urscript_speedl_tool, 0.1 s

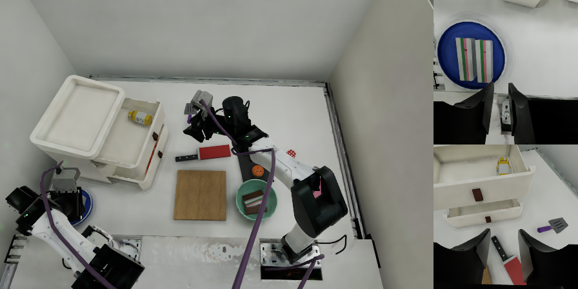R -75 724 456, -89 27 37, 39 1 92, 40. L -442 862 215, -4 85 53, 100 3 2, 21. Camera 963, 2 88 47, 100 -2 0

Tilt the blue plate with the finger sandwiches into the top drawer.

speedl(in_tool([0.000, 0.000, 0.000, 0.00, 0.00, 0.00]), a=5) # right
rq_move(142) # right
speedl(in_tool([-0.022, -0.002, 0.018, 0.01, -0.04, -0.01]), a=5) # left
rq_move(198) # left
